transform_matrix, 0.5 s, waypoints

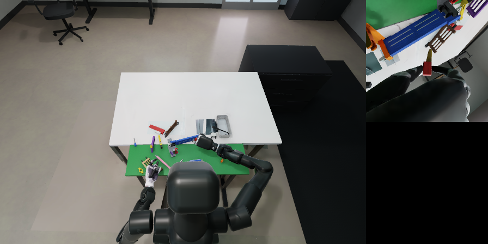R 495 -80 165, 71 41 -57, -8 86 51, 13, tips 3 95 165, 2 130 184, -10 96 122, -27 101 119, -48 106 117. L 357 174 160, 57 -54 62, 82 31 -49, 22, tips -4 103 163, -3 146 171, 7 110 114, 24 113 115, 42 111 114. Camera -88 40 1249, 56 -3 -83, -4 -100 1
right matrix: -0.697 -0.082 0.712 0.495 0.314 0.858 0.406 -0.080 -0.644 0.507 -0.573 0.165; gripper: 0.013; thumb: 0.003 0.095 0.165; index: 0.002 0.130 0.184; middle: -0.010 0.096 0.122; ring: -0.027 0.101 0.119; little: -0.048 0.106 0.117
left matrix: -0.073 0.816 0.574 0.357 -0.784 0.309 -0.539 0.174 -0.616 -0.489 0.617 0.160; gripper: 0.022; thumb: -0.004 0.103 0.163; index: -0.003 0.146 0.171; middle: 0.007 0.110 0.114; ring: 0.024 0.113 0.115; little: 0.042 0.111 0.114

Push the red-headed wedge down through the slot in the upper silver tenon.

right matrix: -0.804 0.074 0.590 0.404 0.451 0.723 0.523 -0.034 -0.388 0.687 -0.615 0.191; gripper: 0.000
left matrix: -0.154 0.899 0.410 0.360 -0.594 0.247 -0.766 0.046 -0.790 -0.361 0.496 0.160; gripper: 0.019; thumb: -0.004 0.105 0.163
